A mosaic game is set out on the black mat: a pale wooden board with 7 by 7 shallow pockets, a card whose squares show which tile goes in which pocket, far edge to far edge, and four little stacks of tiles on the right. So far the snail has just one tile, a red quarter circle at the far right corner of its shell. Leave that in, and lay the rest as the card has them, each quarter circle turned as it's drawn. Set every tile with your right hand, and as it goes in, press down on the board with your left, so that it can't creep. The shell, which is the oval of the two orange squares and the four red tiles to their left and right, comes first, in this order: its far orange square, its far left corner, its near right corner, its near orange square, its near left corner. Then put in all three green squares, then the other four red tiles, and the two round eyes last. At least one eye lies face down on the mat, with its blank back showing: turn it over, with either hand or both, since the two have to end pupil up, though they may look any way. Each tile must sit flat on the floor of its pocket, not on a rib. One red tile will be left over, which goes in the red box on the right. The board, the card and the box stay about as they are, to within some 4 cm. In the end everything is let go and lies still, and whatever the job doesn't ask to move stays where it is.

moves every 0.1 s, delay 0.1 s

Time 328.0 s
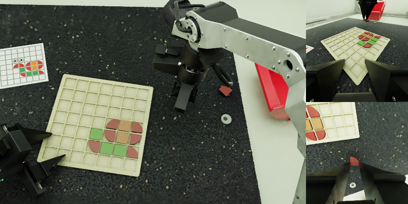C562 R531661339503600503529497596023 L466668310564557552560505420053

R461500492501496498500 L484530478486496509500
R463500492501496498500 L484530478486496509500
R462501492501496499500 L484530478486496509500
R462502491500496499500 L484530478486496509500
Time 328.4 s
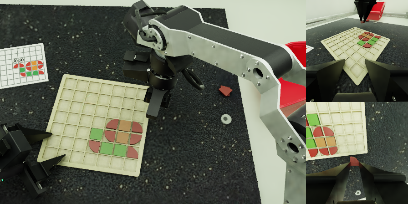C562 R518661336504600504526495596023 L466668310564557552560505420053

R463502492500496499500 L484530478486496509500
R462504492501496499500 L484530478486496509500
R462505492501496498500 L484529479486496509500
R463505491501496498500 L484530478486496509500
